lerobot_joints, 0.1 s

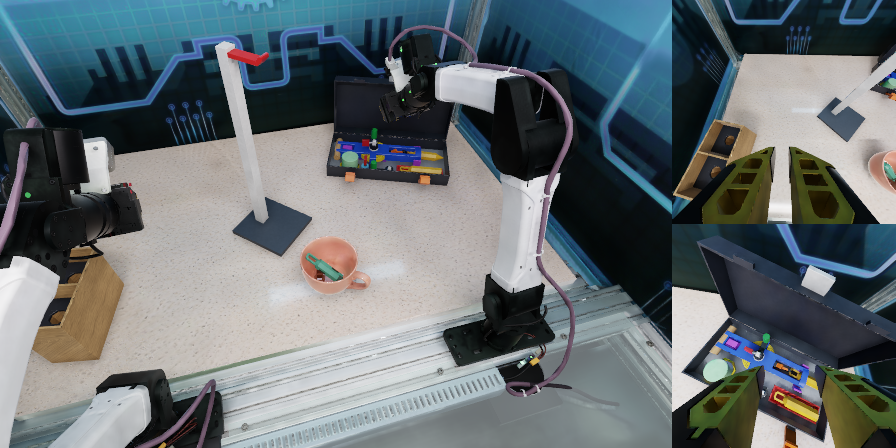R joints 4 111 91 -22 9 -8, 542 -301 180, 73 -10 -67, 5 -98 21, 54. L joints -8 46 59 -52 -6 -6, 248 285 277, 77 1 -64, 0 -100 0, 14. Camera -225 73 694, 64 -17 -75, -26 -96 0
{"right_j1.pos": 3.5, "right_j2.pos": 111.0, "right_j3.pos": 90.7, "right_j4.pos": -22.3, "right_j5.pos": 8.6, "right_j6.pos": -8.3, "right_grip.pos": 58, "left_j1.pos": -8.3, "left_j2.pos": 46.4, "left_j3.pos": 59.0, "left_j4.pos": -52.3, "left_j5.pos": -6.3, "left_j6.pos": -6.2, "left_grip.pos": 16}

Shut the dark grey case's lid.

{"right_j1.pos": 4.9, "right_j2.pos": 115.1, "right_j3.pos": 98.1, "right_j4.pos": -17.0, "right_j5.pos": 16.2, "right_j6.pos": 4.2, "right_grip.pos": 58, "left_j1.pos": -8.3, "left_j2.pos": 46.4, "left_j3.pos": 59.0, "left_j4.pos": -52.3, "left_j5.pos": -6.3, "left_j6.pos": -6.2, "left_grip.pos": 15}
